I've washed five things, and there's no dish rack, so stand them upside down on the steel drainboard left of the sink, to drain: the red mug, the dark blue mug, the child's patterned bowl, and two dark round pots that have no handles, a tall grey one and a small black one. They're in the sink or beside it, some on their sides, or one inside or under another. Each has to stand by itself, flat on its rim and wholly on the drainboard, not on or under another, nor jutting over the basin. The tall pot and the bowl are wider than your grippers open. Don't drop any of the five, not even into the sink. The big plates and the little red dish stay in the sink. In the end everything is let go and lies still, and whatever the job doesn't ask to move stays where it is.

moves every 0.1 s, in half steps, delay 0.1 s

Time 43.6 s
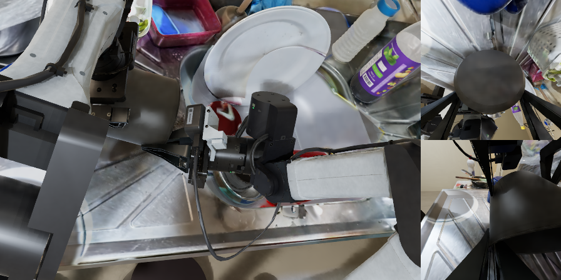C552 R539661338406532510505484599007 L530645351544588517497483598098

R502504502 L501504496
R502504502 L495500491496502499500
R502504502 L492496485494504501500
R502504502 L482484483494504501500
R502504502 L474470482492502501500
R502504502 L470462487494502499500
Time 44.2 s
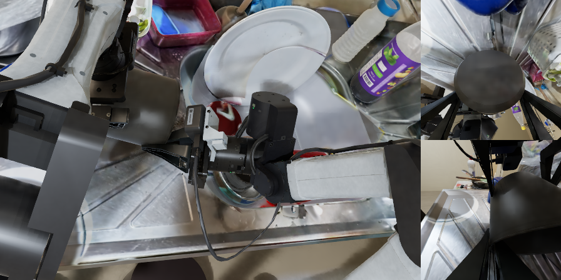C552 R539661338406532510504483598007 L530645351543589517497483598098

R502506502 L471458489496502499500
R504510503492504497494 L474464496500500498500
R508512503489506494494 L477470503
R508514503489506494494 L483478507505498497500
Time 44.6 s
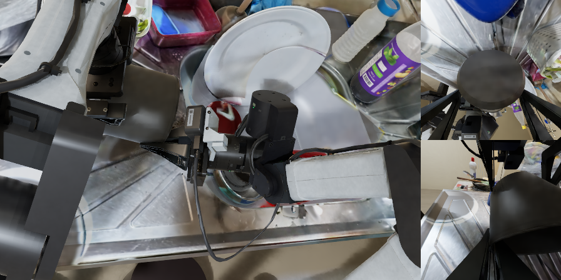C552 R538660338405530509503478598007 L528642350543589515498484599098

R508514501489506494494 L486480512505498497500
R508514501489506494494 L494490515507498497500
R508514501489506494494 L499500518507498497500
R506514501489506494494 L505508517507498497500
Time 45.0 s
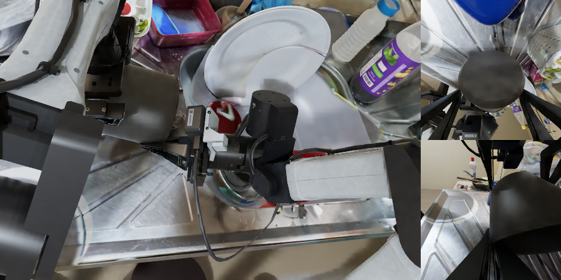C552 R538660338405530510503479598007 L528642350543589514498485599098

R504510501490504496494 L511516520507498497500
R504504503494502497494 L513514520507498497500
L515510519505498497500
R499496504 L512506516
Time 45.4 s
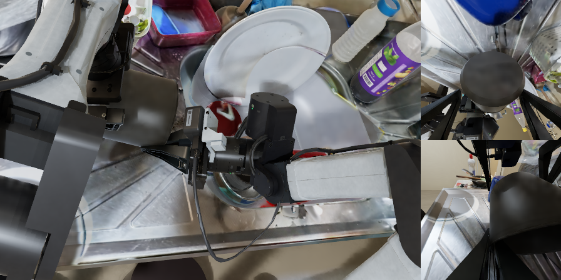C552 R539662338406533510504484599007 L529645350542589514498485599098

R495494503 L507504517
R496492501 L505502519
R495490503 L503500517
R496490501 L503500517
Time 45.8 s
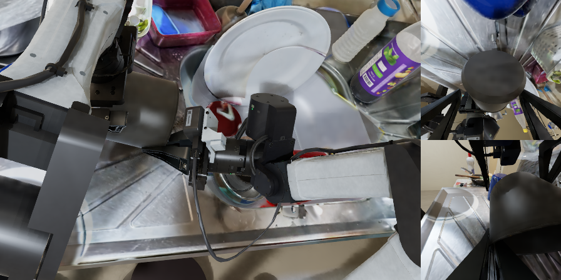C552 R540663338407534510505485599007 L530645350542589514498485599098

R496490501 L503500517
R496490501 L504500515
R496492499 L504500515
R496492497 L502502510
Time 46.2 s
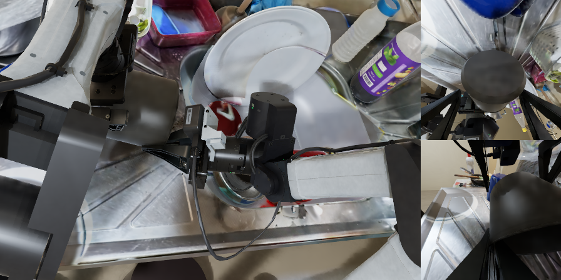C552 R540663339407534511506485599006 L530645350543589515497484599098

R496494497 L503502509
R497494495 L503500507
R496494497 L501498506
R496494497 L499496504
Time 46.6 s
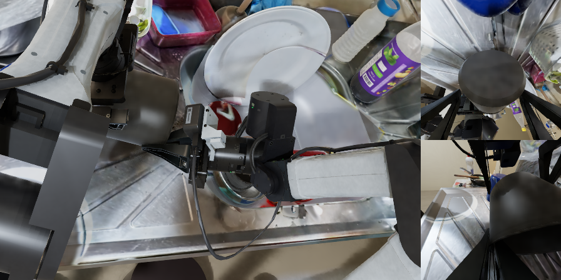C552 R540663339407534511506485599006 L530646351543589516497484599098

R496494497 L500496502
R496494497 L500496502
R496494497 L500496502
R498494498 L500496502
R498496498 L498496502
hold
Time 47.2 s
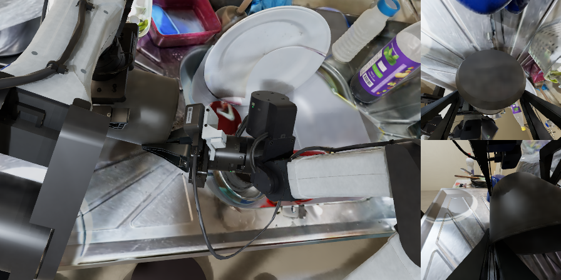C552 R539662339406534510505484599006 L530646352544588516497483599098

hold
hold
hold
L498500498500500502460
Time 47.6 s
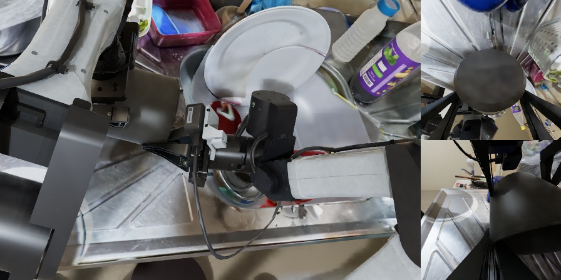C552 R539662339406533510505483598006 L530645352544588516497483599098

L498500498500500502460
L499504496498500502460
R498498498 L499506494496500501460
R498498498 L499506494496500501460
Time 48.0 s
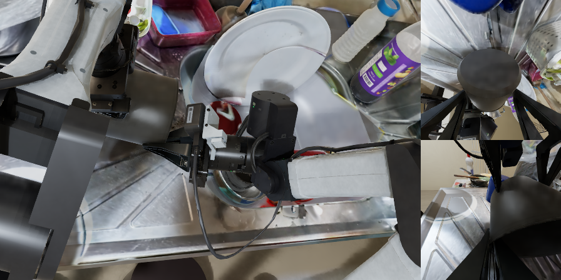C552 R540662339407534511506484599006 L530644352544588517497482598078

R498498498 L499506494496500501460
L499506494
L499506494
L499506494
L499506494
L499506494
L499506494
L499506494
L499506496
L499506496498500500522
L499506496498500500522
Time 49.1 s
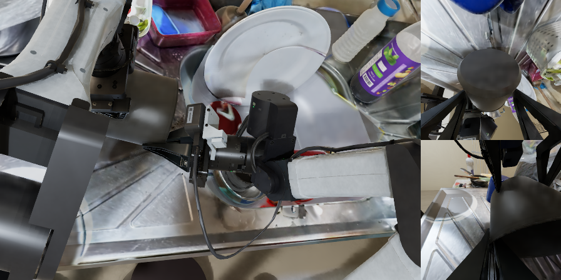C552 R540662339406534511506484599006 L530644352544588517497482598079

L499506496498500500519
R502506500
R502508500
R502508500
R502508500 L500500498
R502508500 L501500496500500500500
